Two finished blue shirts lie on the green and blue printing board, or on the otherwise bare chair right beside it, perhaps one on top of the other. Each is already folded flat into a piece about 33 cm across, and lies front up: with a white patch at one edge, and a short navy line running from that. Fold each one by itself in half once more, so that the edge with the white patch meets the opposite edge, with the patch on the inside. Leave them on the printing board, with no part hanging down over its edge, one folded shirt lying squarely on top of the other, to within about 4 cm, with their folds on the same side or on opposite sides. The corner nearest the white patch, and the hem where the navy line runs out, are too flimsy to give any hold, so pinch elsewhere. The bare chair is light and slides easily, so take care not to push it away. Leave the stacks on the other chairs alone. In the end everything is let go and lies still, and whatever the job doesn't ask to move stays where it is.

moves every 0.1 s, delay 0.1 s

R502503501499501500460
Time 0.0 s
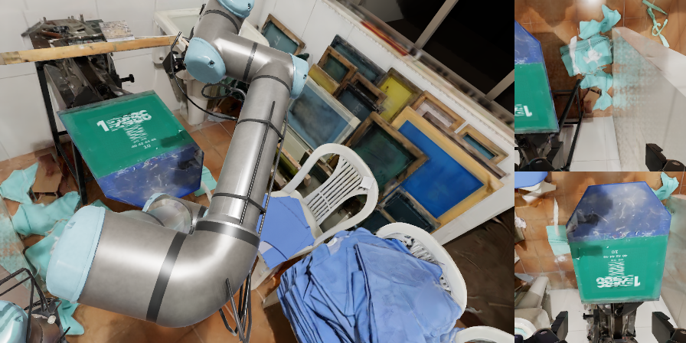C549 R483629429472589537419499442087 L382629363472589537418499443087

R504506501498503501460
R510513502496506501460
R515520504495509502490
R523530505492514502460
R529538507490518503474
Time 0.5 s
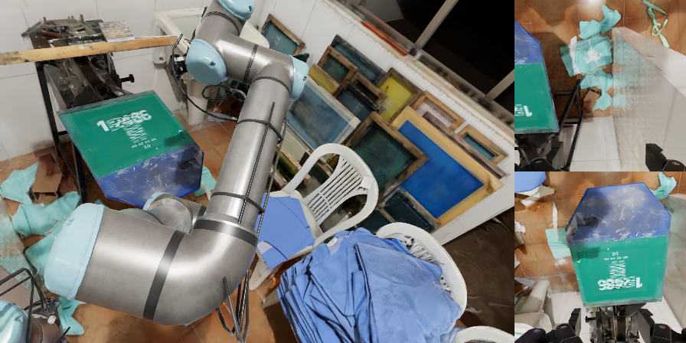C549 R484632430473589536417496445056 L382629363472589537418499443087

R537548509488523503488
R543556511486527504490
R550566512483532504500
R556574513482536504500
R561581514481540503500
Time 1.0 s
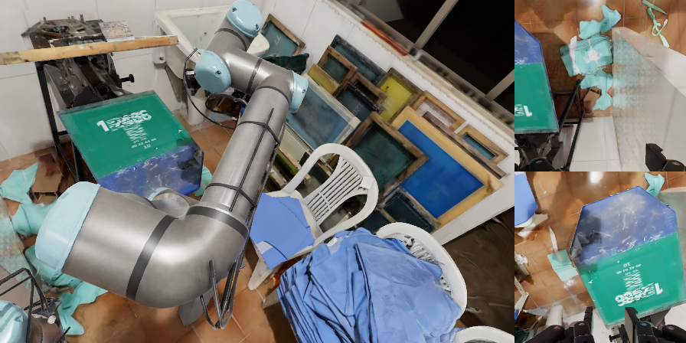C549 R496646432477593530406488468037 L382629363472589537418499443087

R565585515480542502500
R567588515481544501500
R568589515481545500500
R568590515482546499500
R568590514483546498500
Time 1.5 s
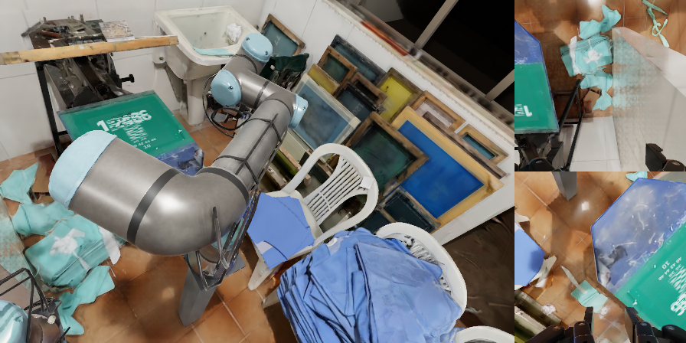C549 R517674438487598518403484519037 L382629363472589537418499443087

R569589514485546498500
R570588514486546497500
R572586513488546497500
R574584513489546497500
R577582512491545497500
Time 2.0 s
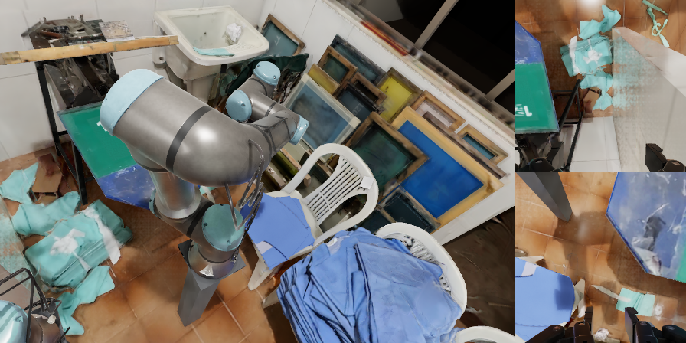C549 R538701442495600507423492564037 L382629363472589537418499443087

R579580512492544497500
R582577511494543498500
R584575511496543498500
R586572511497542499500
R588571510498542499500
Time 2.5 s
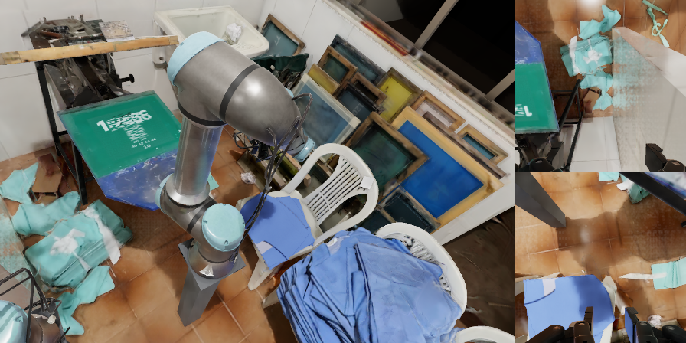C549 R562724446499600501459499591037 L382629363472589537418499443087

R589570510499542499500
R590569510500542499500
R591569510500541500500
R591569510500541500500
R591569510500541500500
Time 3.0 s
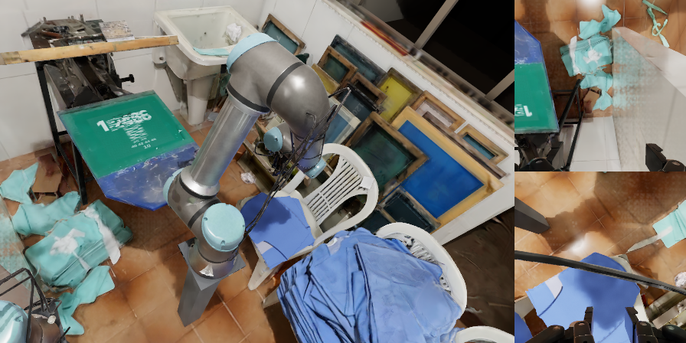C549 R587743449500600500498500600037 L382629363472589537418499443087

R591569510500541500500
R590568510500541500500
R589568509500540500500
R584564509500538500500
R579560508500536500500
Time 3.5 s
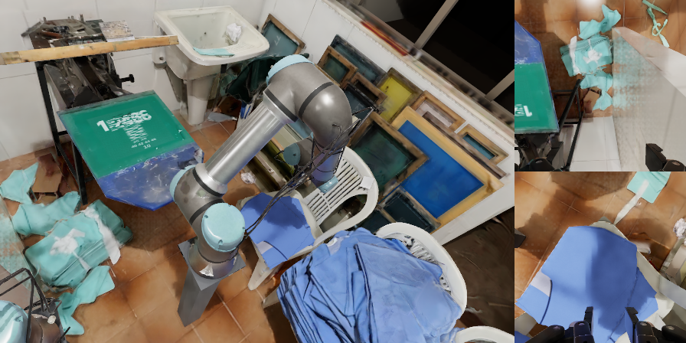C549 R614763452500600500539500592037 L382629363472589537418499443087

R570554507500532500500
R563548506500529500500
R552540505500524500500
R544534504500520500500
R533526503500515500500
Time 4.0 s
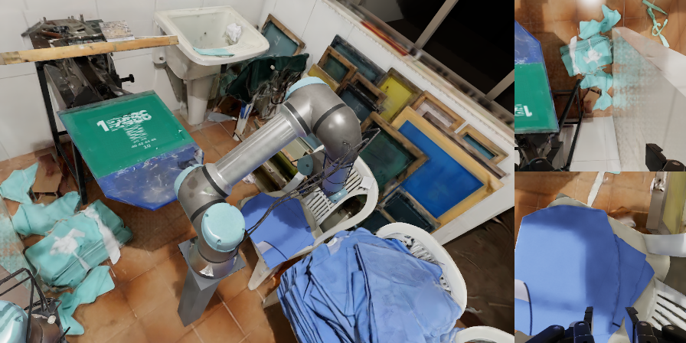C549 R636779455500600500568500573037 L382629363472589537418499443087

R525520502500511500500
R516513501500507500500
R510508501500505500500
R505505500
R503503500
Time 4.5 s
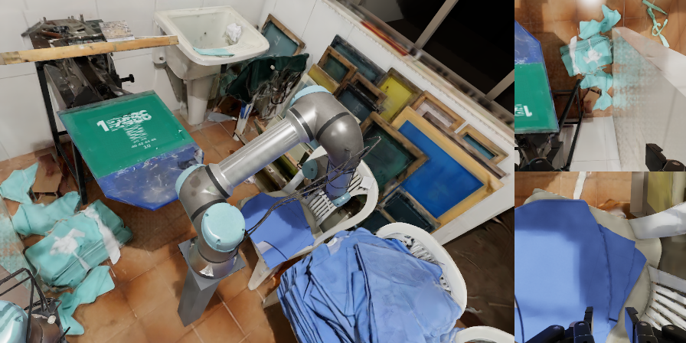C549 R642784455500600500575500566037 L382629363472589537418499443087

R501502500
hold
hold
hold
hold
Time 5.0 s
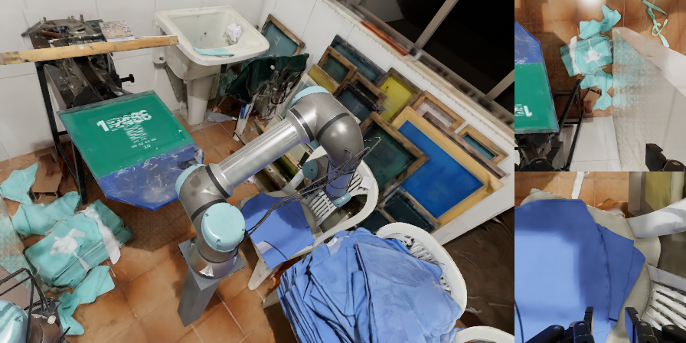C549 R642785455500600500576500565037 L382629363472589537418499443087

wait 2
R501506500
R501512500
R503528501
R504543503
R506561504500501500500
R507574505500502500500
R507583505
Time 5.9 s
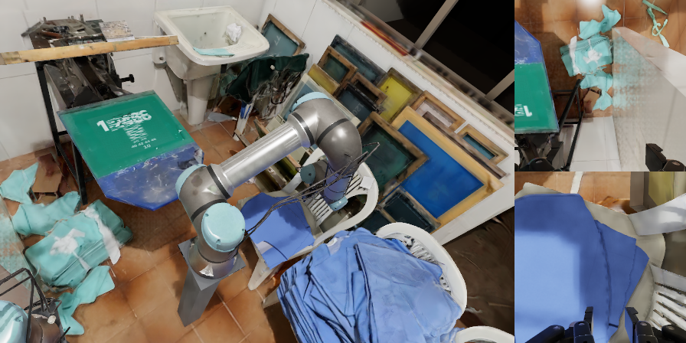C549 R643794456500600500576500565037 L382629363472589537418499443087

R507587505500503500500
R505585504
R504582503
R502571502
R501561501
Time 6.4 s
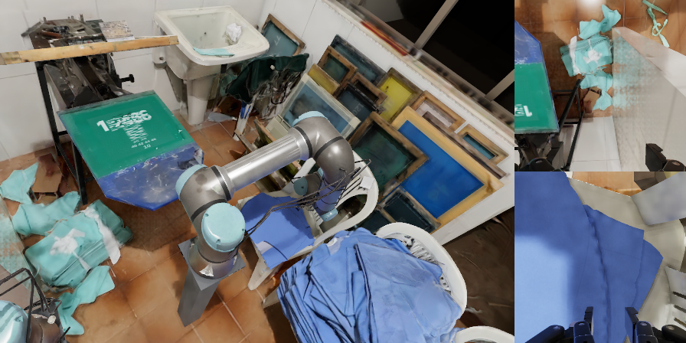C549 R645819457500600500577500563037 L382629363472589537418499443087

R500546501
R500533501
R500522501
R500514501
R500508501
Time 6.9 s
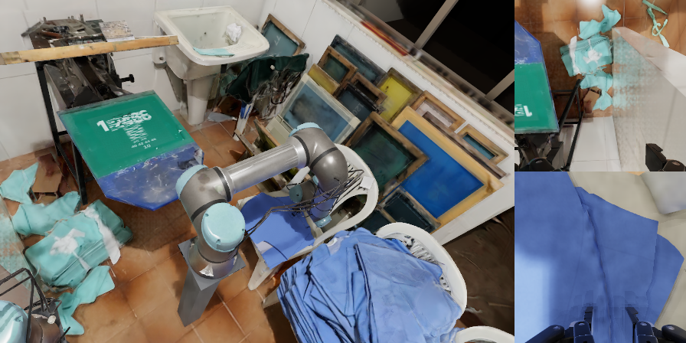C549 R645833457500600500578500563037 L382629363472589537418499443087

R500504500
hold
hold
hold
hold
R500500501500500500463
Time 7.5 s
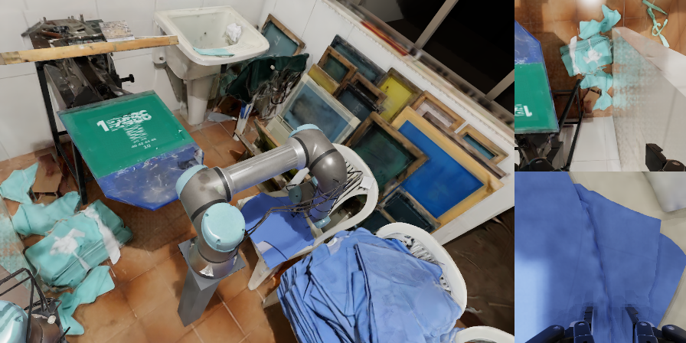C549 R645834457500600500578500563037 L382629363472589537418499443087

R500500500500500500463
R500500500500500500463
R500499500
R500500500500500500473
R500500500500500500488
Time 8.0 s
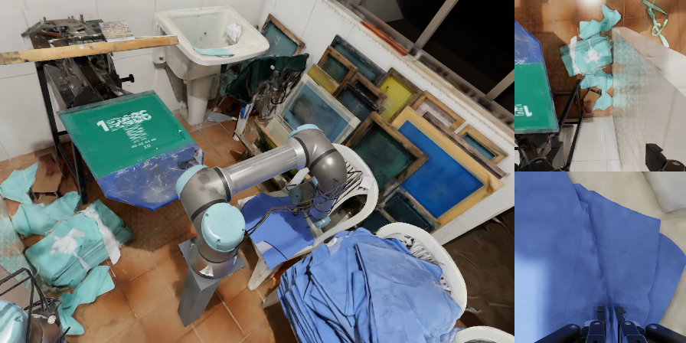C549 R645834457500600500578500563011 L382629363472589537418499443087

R500500500500500500491
R500500500500500500491
R500500500500500500491
hold
R499496500
R499492500
R497482499
R497472498
R495458497
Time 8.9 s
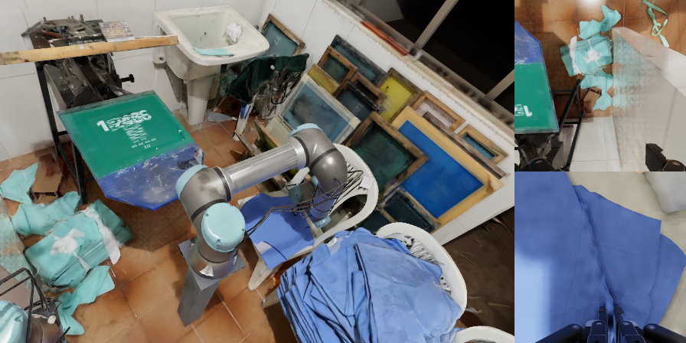C549 R645833457500600500578500563009 L382629363472589537418499443087

R493447496
R490435495
R488426495
R483424493
R479424492
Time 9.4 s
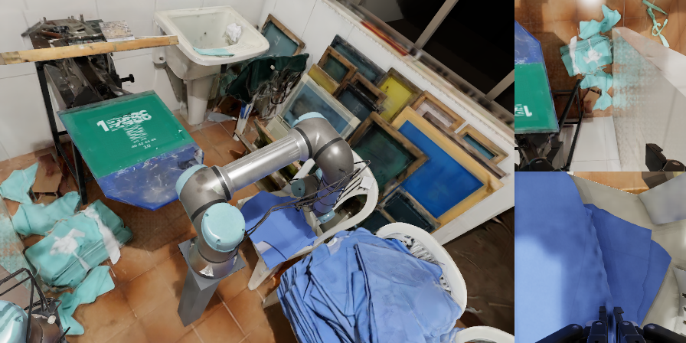C549 R642815455500600500578500563009 L382629363472589537418499443087

R476428490
R475430489
R475434487
R474436485
R475437484
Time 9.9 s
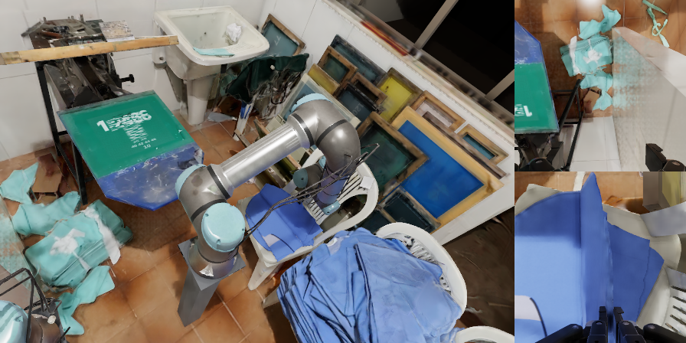C549 R635794452500600500578500563009 L382629363472589537418499443087

R476437484
R475438482
R474438480
R470442476
R468445472
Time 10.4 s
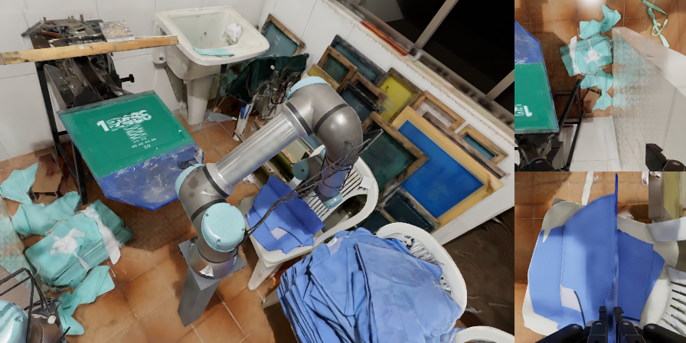C549 R627775447500600500577500563009 L382629363472589537418499443087

R463451469
R460456466
R457462464
R456466463
R459468466
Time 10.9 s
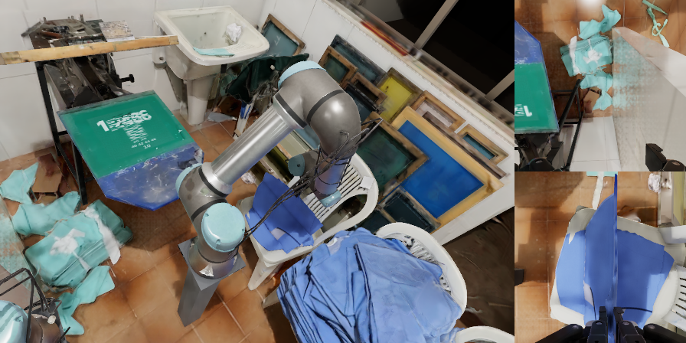C549 R615762437500600500577501563009 L382629363472589537418499443087

R462469468
R470470474
R476470479
R484472486
R490473491
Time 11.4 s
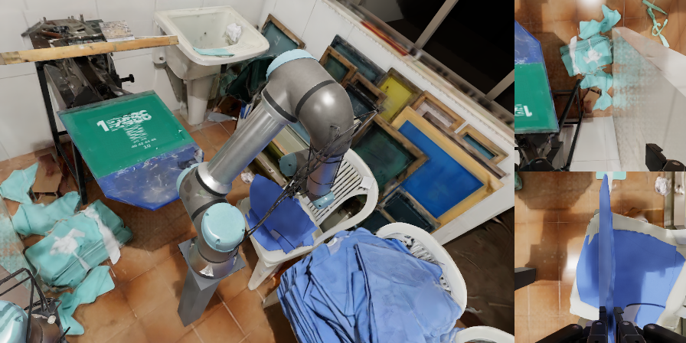C549 R606753429500600500577500563009 L382629363472589537418499443087

R494478495
R497482497
R499488499
R500492499
R500496499
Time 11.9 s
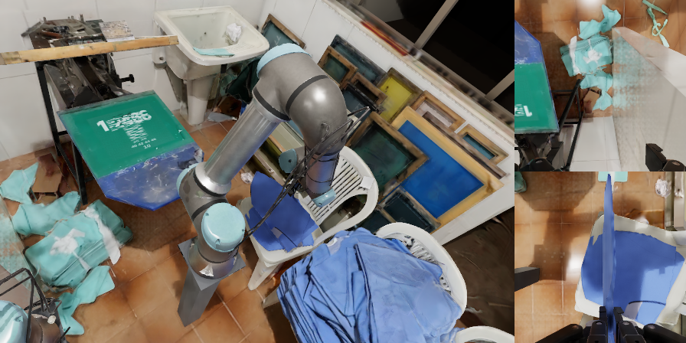C549 R604747428500600500577500563009 L382629363472589537418499443087

R500497500
hold
hold
hold
hold
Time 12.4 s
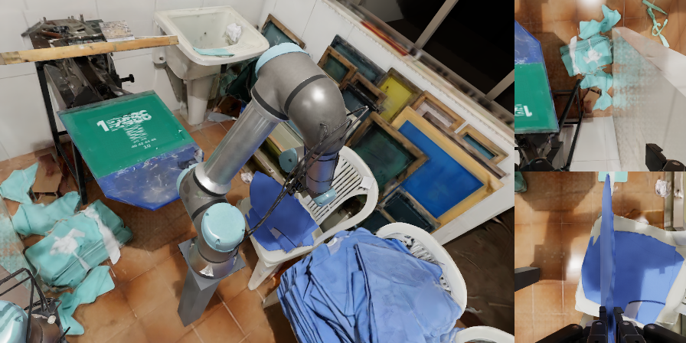C549 R604747427500600500577500563009 L382629363472589537418499443087

hold
hold
hold
hold
hold
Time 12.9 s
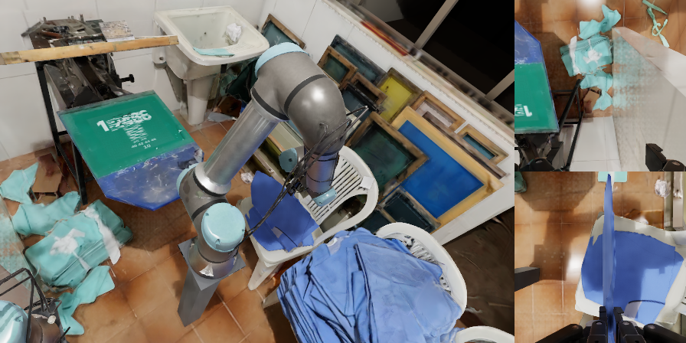C549 R604746428500600500578500563009 L382629363472589537418499443087

hold
hold
hold
hold
hold
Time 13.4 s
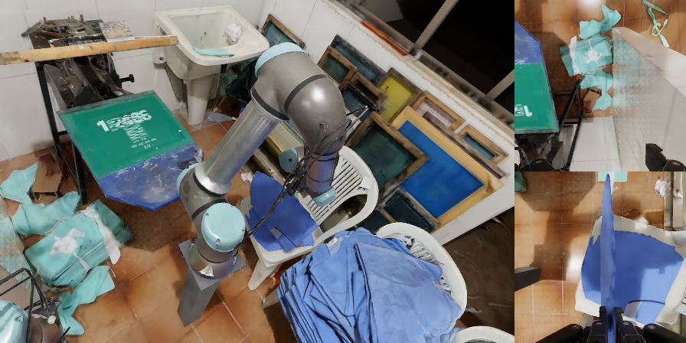C549 R604746428500600500578500563009 L382629363472589537418499443087

hold
hold
hold
hold
hold
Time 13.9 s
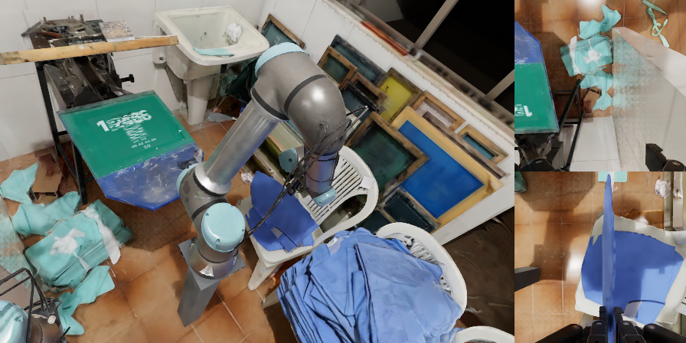C549 R604746428500600500578500563009 L382629363472589537418499443087

hold
hold
hold
hold
hold
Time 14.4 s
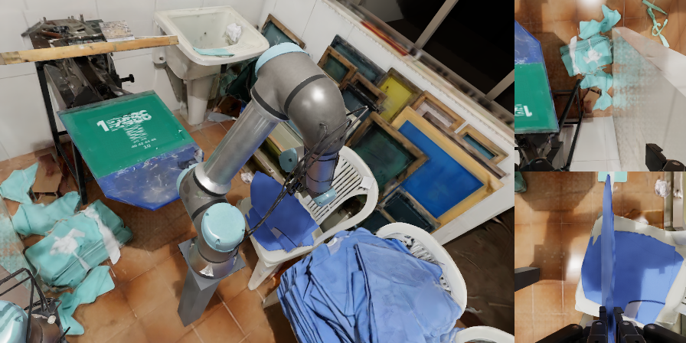C549 R604746428500600500578500563009 L382629363472589537418499443087

hold
hold
hold
hold
hold
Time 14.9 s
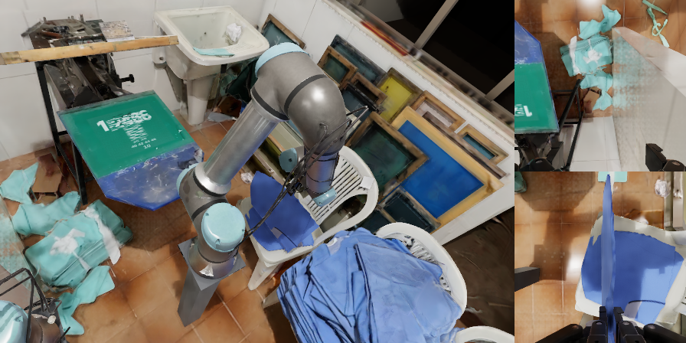C549 R604746428500600500578500563009 L382629363472589537418499443087

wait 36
R500498500
R500496500
R499491501500498500491
R499487502
R497483505500493500491
R496480506500490500491
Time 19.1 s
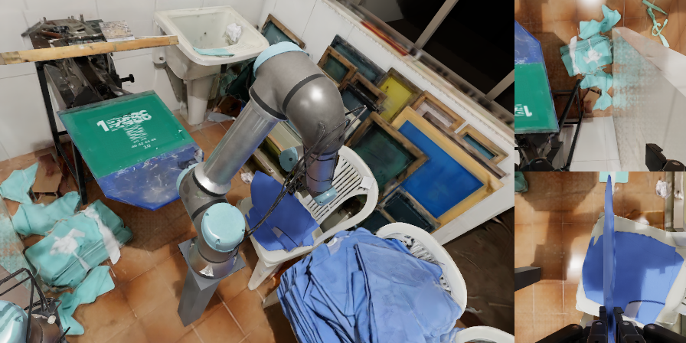C549 R603744428500600500577500564009 L382629363472589537418499443087

R494476509500485500491
R493474511500480500491
R491471513500475500491
R489469515501471500491
R487468517501465500491
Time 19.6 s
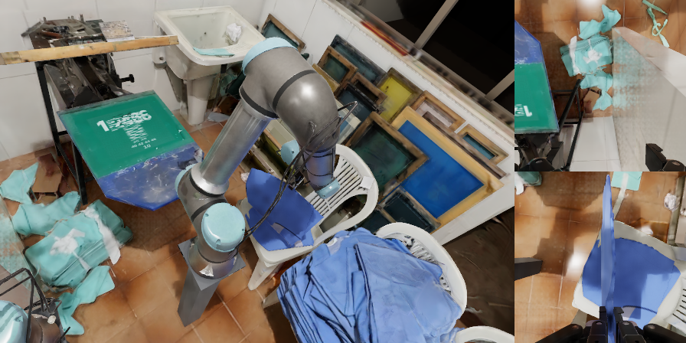C549 R601737431500600499563501578009 L382629363472589537418499443087

R485467519501461499491
R484468522500456499491
R483469523500452499491
R483471524500449500491
R482472524500448500491
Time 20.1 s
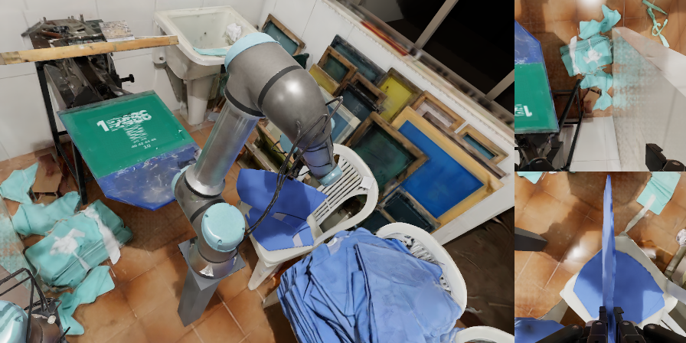C549 R596728437500600500523500597009 L382629363472589537418499443087

R482472524500447500491
R482473524500447500491
R481472524500447500491
R481472524500447500491
R479471525500447500491
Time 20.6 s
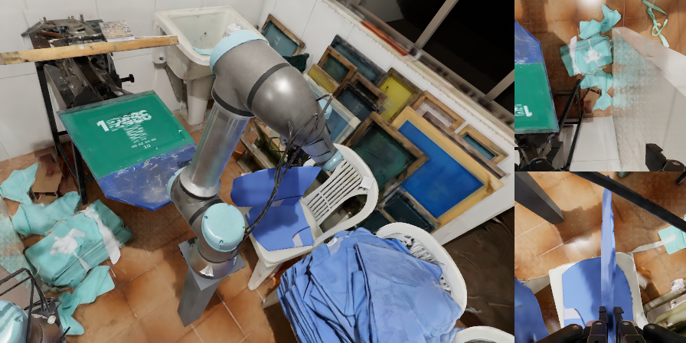C549 R591721443500600500474500596009 L382629363472589537418499443087

R478470525500447500491
R476468525501447500491
R474466525501447500491
R471464526501447500491
R468462526500447500491
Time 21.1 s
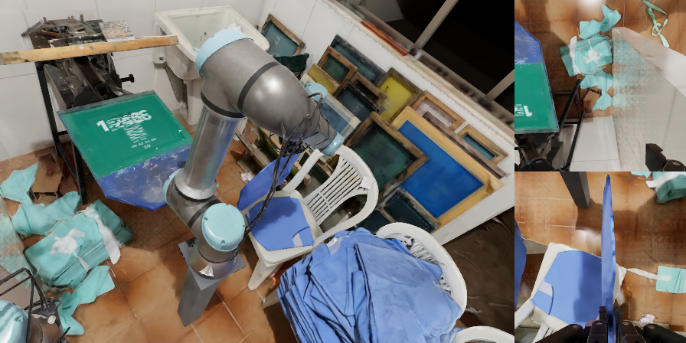C549 R584712450500600500426500568009 L382629363472589537418499443087

R465459527500447500491
R462457527500447500491
R460455527500447500491
R457453527500447500491
R454452528501448500491
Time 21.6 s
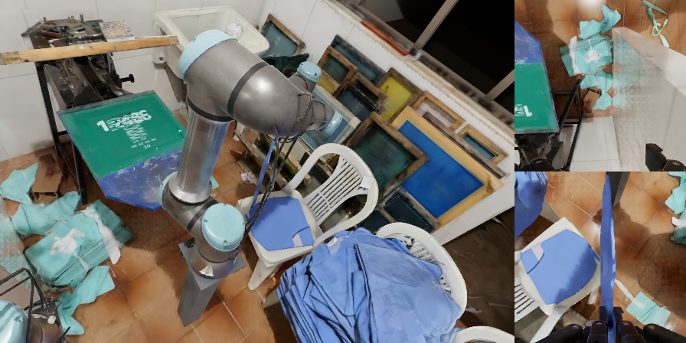C549 R572698459500600500401500513009 L382629363472589537418499443087

R451452528501449500491
R447453529501453500491
R443455530501456500491
R437458531500462500491
R432461532500466500491
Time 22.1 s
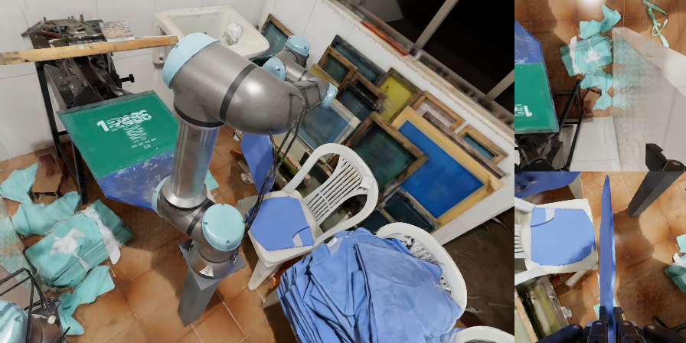C549 R557685468499600500407499464009 L382629363472589537418499443087

R426465533500471500491
R421468533500475500491
R418473533500481500491
R417476533500486500491
R419480532500491500491
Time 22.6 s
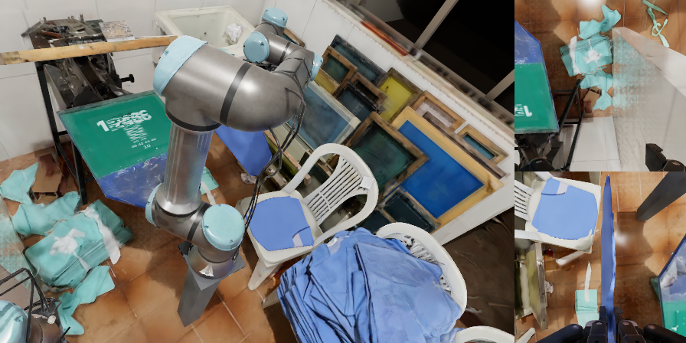C549 R534675478499600500420499440009 L382629363472589537418499443087

R422484530500495500491
R429487527500497500491
R435489524
R445491520
R454493517
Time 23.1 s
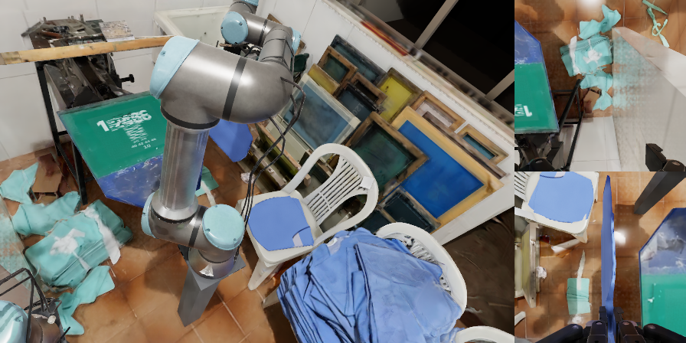C549 R512670487500600500423499436009 L382629363472589537418499443087

R465495513
R473496510
R483497507
R490498504
R495499503
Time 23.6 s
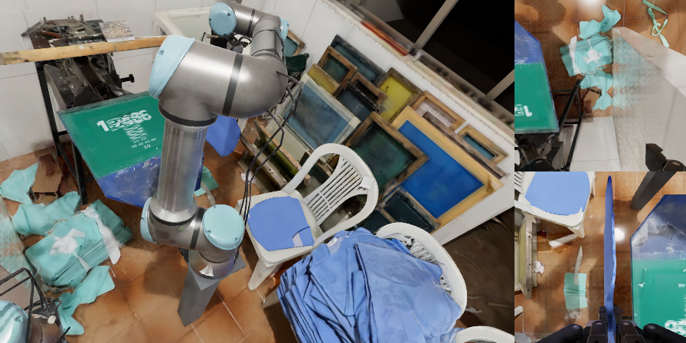C549 R504669490500600500423499436009 L382629363472589537418499443087

R497500502
hold
hold
hold
hold
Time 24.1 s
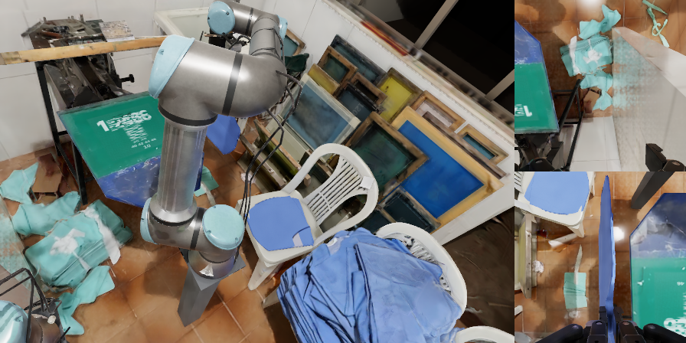C549 R503669490500600500423499436009 L382629363472589537418499443087

hold
hold
hold
hold
hold
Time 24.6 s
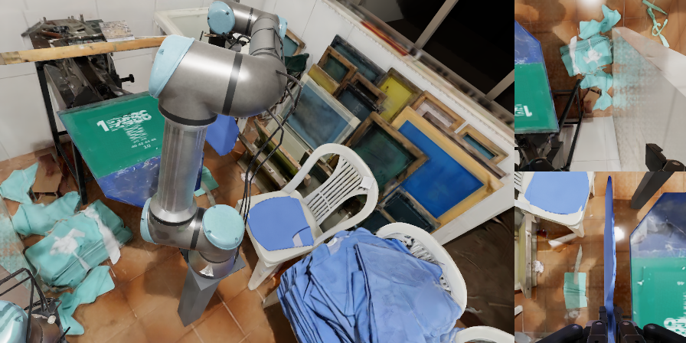C549 R503669491500600500423499436009 L382629363472589537418499443087

hold
hold
hold
hold
hold
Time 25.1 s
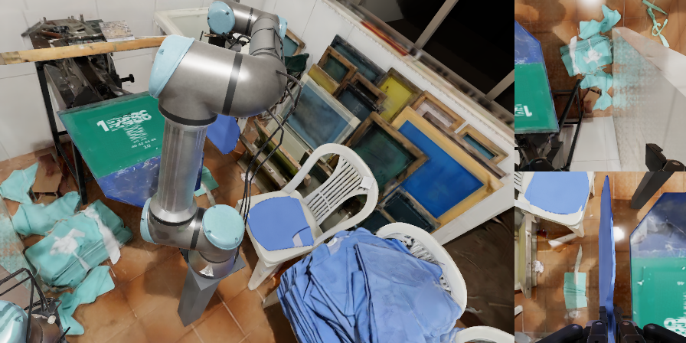C549 R503669491500600500423499436009 L382629363472589537418499443087

hold
hold
hold
hold
hold
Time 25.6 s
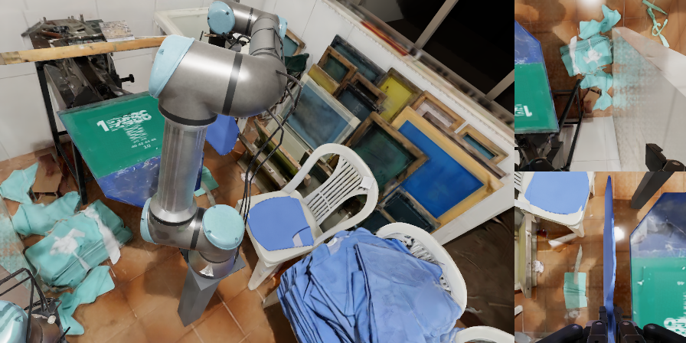C549 R503669491500600500423499436009 L382629363472589537418499443087

hold
hold
hold
hold
hold
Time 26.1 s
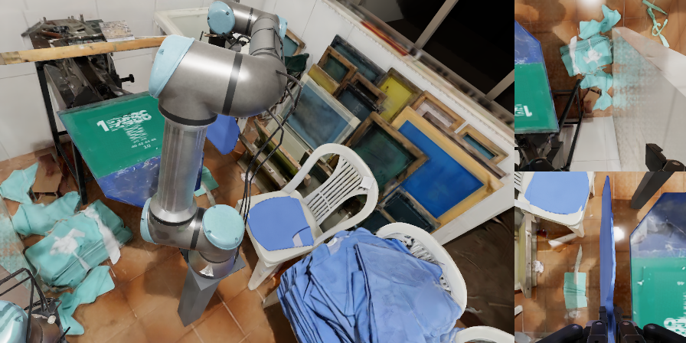C549 R503669491500600500423499436009 L382629363472589537418499443087

hold
hold
hold
hold
hold
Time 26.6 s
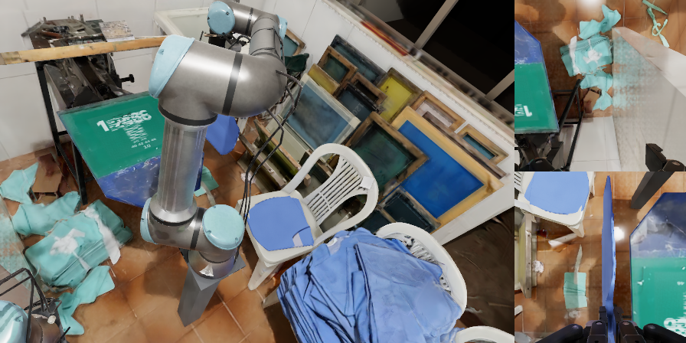C549 R503669490500600500423499436009 L382629363472589537418499443087

hold
hold
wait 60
R495500495
R490500491
R475500479
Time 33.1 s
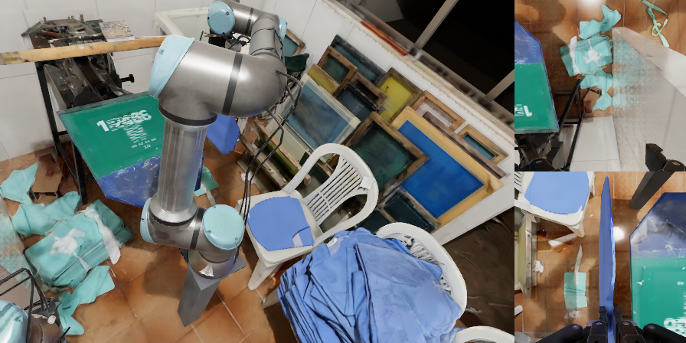C549 R502669490500600500423499436009 L382629363472589537418499443087

R461500468
R449500457
R440500450
R435500445
R432500443
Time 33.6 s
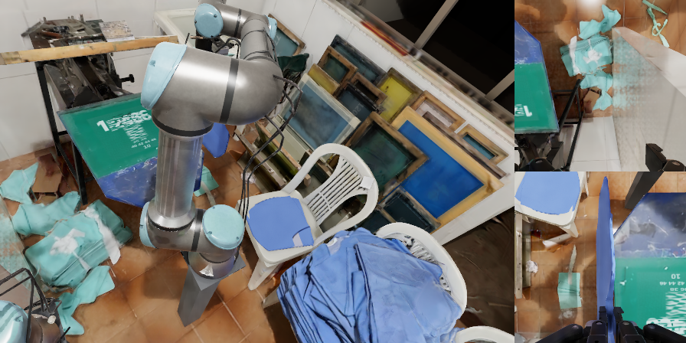C549 R489669479500600500423499436009 L382629363472589537418499443087

R431503442
R431506441
R432512442
R432518442
R433525443
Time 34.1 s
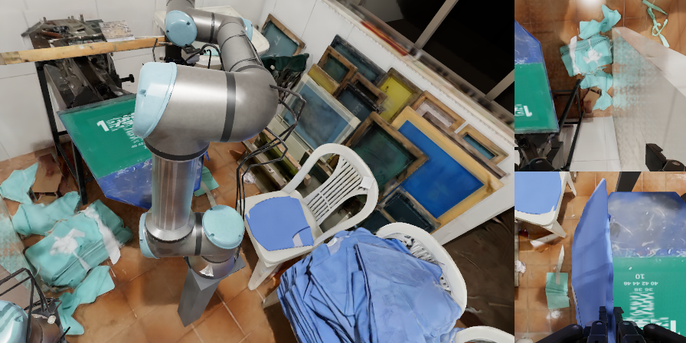C549 R470670464500600500423499436009 L382629363472589537418499443087

R434531444
R435535445
R436537445
R436537445
R436537445
